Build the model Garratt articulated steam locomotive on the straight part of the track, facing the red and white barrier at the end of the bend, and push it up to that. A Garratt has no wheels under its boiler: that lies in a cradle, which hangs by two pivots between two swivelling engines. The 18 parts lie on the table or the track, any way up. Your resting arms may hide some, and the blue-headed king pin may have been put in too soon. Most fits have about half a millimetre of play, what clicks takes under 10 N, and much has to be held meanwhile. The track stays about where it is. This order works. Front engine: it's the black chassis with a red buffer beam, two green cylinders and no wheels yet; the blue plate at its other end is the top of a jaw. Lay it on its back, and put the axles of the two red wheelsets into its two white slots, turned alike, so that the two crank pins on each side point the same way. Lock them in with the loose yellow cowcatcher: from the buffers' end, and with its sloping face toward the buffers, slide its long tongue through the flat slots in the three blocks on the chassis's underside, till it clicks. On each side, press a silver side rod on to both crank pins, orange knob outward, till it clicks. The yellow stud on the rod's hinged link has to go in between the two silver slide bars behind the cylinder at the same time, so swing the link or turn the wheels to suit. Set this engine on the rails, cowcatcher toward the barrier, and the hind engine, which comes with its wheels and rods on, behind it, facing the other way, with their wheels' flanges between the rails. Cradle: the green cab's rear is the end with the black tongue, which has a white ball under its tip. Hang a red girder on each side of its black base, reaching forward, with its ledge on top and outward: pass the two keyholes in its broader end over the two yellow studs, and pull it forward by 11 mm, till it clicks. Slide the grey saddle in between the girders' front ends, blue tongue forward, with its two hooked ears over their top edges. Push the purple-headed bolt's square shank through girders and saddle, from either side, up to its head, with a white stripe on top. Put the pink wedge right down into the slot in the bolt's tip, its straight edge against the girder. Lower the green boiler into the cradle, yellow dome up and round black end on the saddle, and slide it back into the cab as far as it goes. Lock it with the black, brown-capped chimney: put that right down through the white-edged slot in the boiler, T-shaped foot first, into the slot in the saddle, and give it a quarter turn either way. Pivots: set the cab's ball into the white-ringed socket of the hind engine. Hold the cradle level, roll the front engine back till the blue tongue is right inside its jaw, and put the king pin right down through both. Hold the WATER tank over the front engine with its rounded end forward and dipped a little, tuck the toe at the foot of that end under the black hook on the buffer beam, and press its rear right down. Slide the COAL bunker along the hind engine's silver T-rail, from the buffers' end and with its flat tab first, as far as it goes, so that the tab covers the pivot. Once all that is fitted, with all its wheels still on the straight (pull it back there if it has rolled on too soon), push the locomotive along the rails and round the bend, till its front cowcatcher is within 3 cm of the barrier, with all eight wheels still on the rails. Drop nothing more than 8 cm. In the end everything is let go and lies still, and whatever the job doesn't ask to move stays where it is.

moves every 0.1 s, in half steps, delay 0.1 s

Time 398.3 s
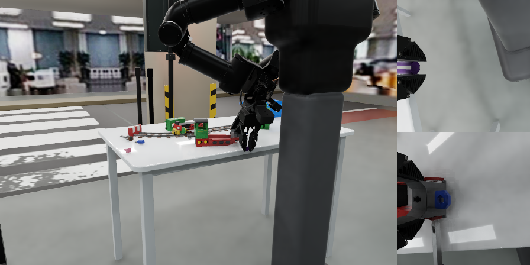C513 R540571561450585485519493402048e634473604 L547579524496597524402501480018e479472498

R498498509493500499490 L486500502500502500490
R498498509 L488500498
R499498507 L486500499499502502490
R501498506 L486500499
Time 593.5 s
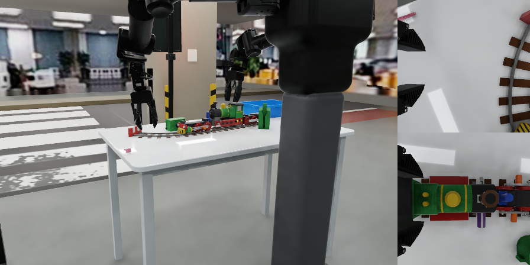C513 R543548641483598489446500584061e621455606 L448562545509597521599488512046e472450474

L463508450492480507500
L465508451492482507500
L466508450491480505500
L468508451491480505500
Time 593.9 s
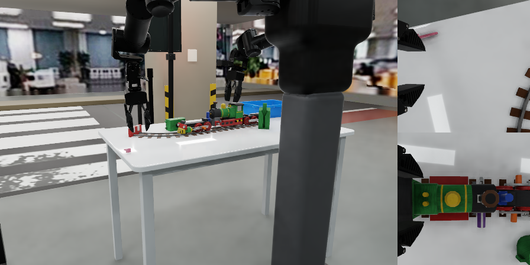C513 R543548641483598489446500584061e621455606 L439563534501599516595494529046e472450471

L480506471495490503500
L484506475496492502500
L483506473496490502500
L483506471496490502500
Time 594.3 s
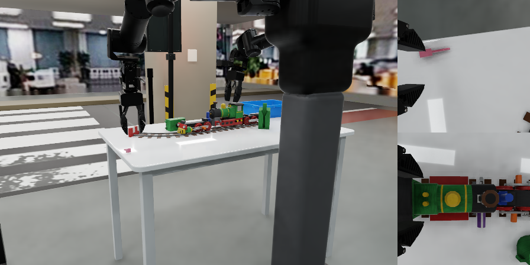C513 R543548641483598489446500584061e621455606 L436564530498599514593497536046e472450470

L486506476496492502500
L489504478496492502500
L491504483496494502500
L491504483496494502500
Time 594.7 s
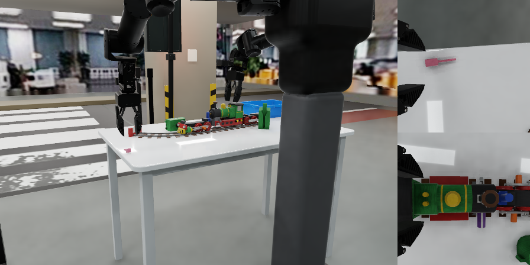C513 R543548641483598489446500584061e621455606 L433564526496599512591498541046e472450469

L491504483496494502500
L491504483
L494504488
L498504490
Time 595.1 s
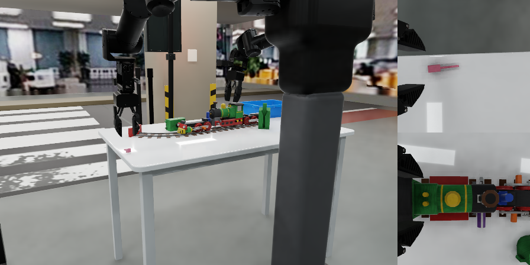C513 R543548641483598489446500584061e621455606 L432564524495599510590500544046e472450469

L501504493
L499504494
L499504494
L499504494
L501502496
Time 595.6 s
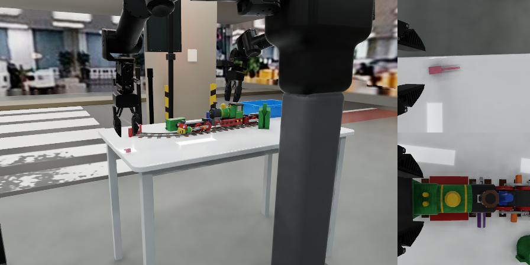C513 R543548641483598489446500584061e621455606 L431565524495599510590500544046e472450469

hold
hold
L493524518511490506476
L487542533517484511476
L492538517512488507481
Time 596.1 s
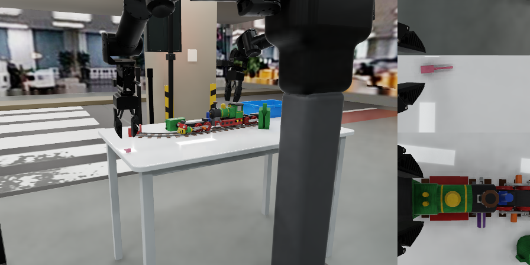C513 R543548641483598489446500584061e621455606 L430567527491598515588500548036e473451469

L494532513509490505492
L492532517508492506500
L497524510505496504500
L499520504
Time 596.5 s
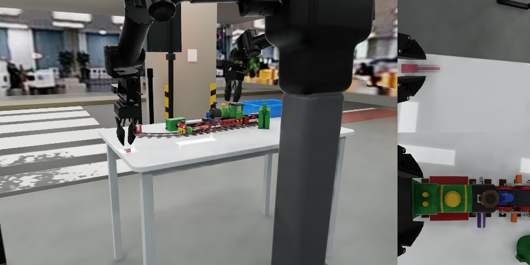C513 R543548641483598489446500584061e621455606 L428574530486597521584501554023e473454470

L496520505
L498520506
L499514504
L499512502
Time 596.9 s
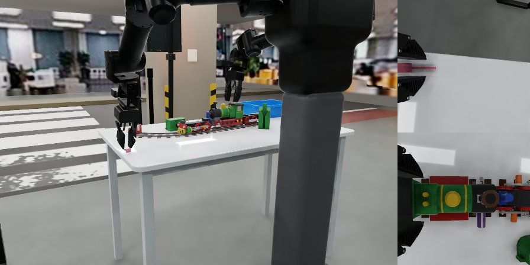C513 R543548641483598489446500584061e621455606 L428578531485597522584501554023e473456472

L499512504
L499514504
L499514504
L500510500
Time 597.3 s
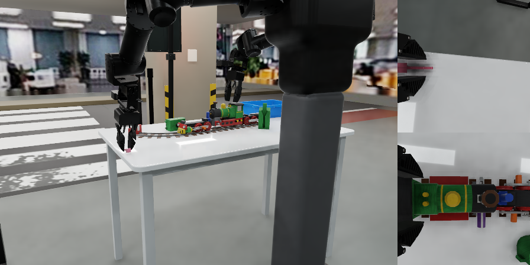C513 R543548641483598489446500584061e621455606 L427580532485597522584501554023e473457474

L500502500
hold
hold
L500500503500498500478
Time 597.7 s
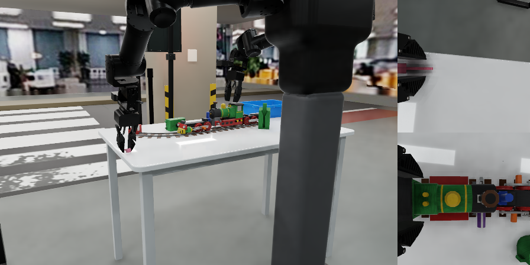C513 R543548641483598489446500584061e621455606 L427581531485597521584501554023e473458475

L500500503500498500478
L500500503500500500485
hold
hold
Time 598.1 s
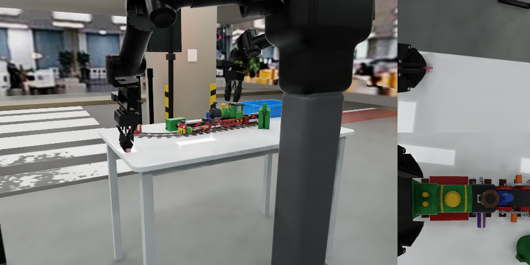C513 R543548641483598489446500584061e623455606 L427581532485597521584501555004e473457474

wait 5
R500494484505500517496 L503470502
R499490469509502533500 L505442504501498498498
R501486454507502539491 L529434531509494495498
R495488442506500538493 L557444553513490493497
R498488445506500538492 L582454568516488490498
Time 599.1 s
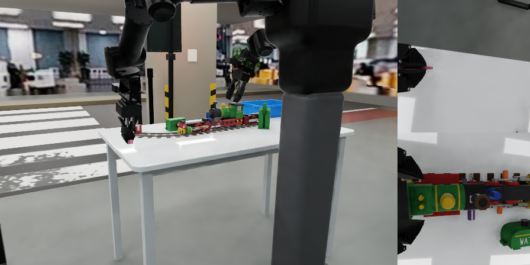C513 R543546636458591498451479585054e643457610 L434571536487596524581496559004e473453469

R498486448507500539494 L589458574517486488498
R500488449508500537500 L592460574517484485498
R500490446507500536500 L592460574518484487498
R500490449507500536500 L590460570517486488498
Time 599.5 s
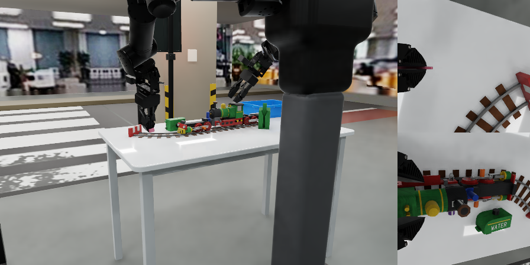C513 R543543629437577504460463583049e659461608 L450563550492594533573483566004e473452466

R502490453508502537500 L594462568516486487498
R503490451508502537500 L593462569516486487498
R504492450507502536500 L594462568517486485498
R505494453507502536500 L594464568515486484498
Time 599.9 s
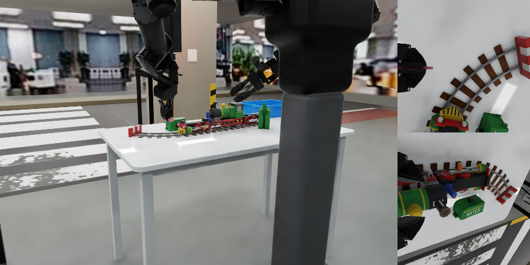C513 R542539621418556511474446580049e671467603 L468555564496590543563468571004e473452465

R506494454507504536500 L591466565514486486498
R508498455508504535500 L590466564514488486498
R507498457508504535500 L588466560512490484497
R507498457508506537500 L585466560511490483498e493502541
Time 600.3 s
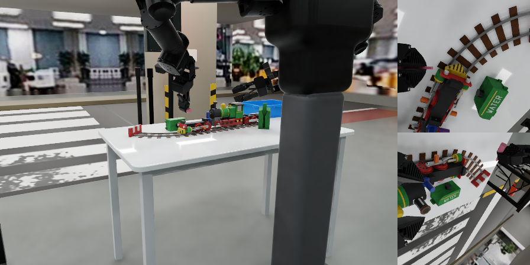C513 R543535612405526517496435576049e676475597 L488547580501585553549453573004e473454471

R505496453510504539500 L584466562511490483498e494502546
R506500454508504535500 L581464562512490484498
R504500463508504532500 L582464561514488483497
R503502471505502522500e476528491 L585466560512488484497
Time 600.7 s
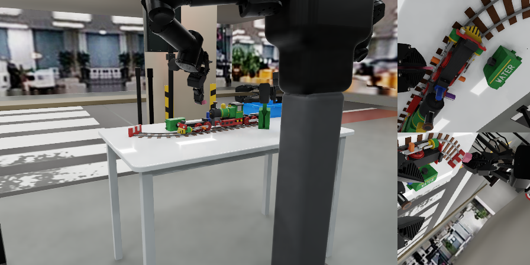C513 R543532603402497521517430570049e674483593 L504540593506579561536442573004e472456481

R502504481502502514500e481516495 L585466560512490484498
R502502491502500507500 L585466560514490483498
R500502497 L582466561512488484497
R501504498 L551480533507494491497
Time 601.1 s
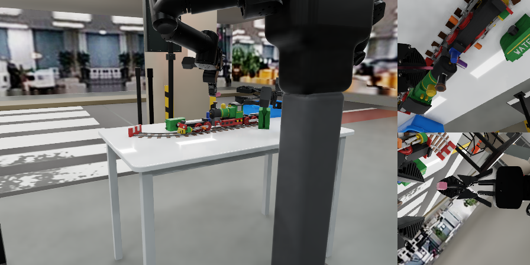C513 R544532601403491522522431569049e671486592 L519534604508573567524433570004e473460491

L518492509
L494502498e499492502
hold
hold
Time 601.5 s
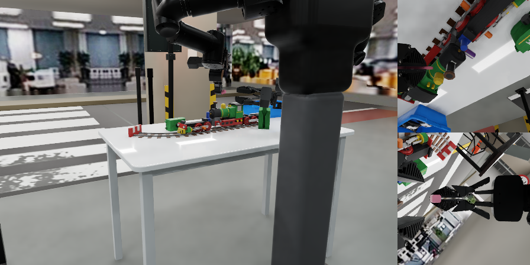C513 R544532601403491522522431569049e671486592 L523532607509572569522431569004e475462496

hold
hold
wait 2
R475498506498504499481
R458496510500506497481
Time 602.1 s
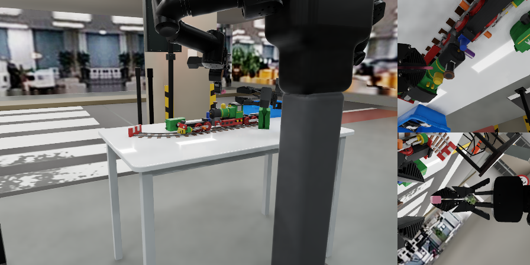C513 R543533601403491522522431569047e671487592 L523532607509572569522431569004e474461496

R461490507500502500486
R470490509500502500494
R473494512
R474494510
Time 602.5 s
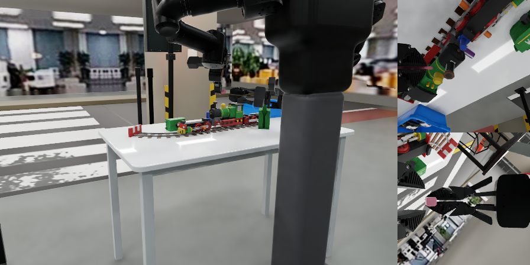C513 R536532602403492525523431569031e666488593 L523532607509572569522431569004e474461496

R483496509
R488496508
R487496507
R483496509
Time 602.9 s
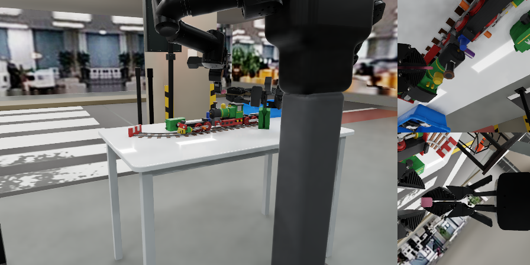C513 R533532603403492525523431569031e664489593 L523532607509572569522431569004e474461496

R484496510
R488496508
R489496507
R492496507
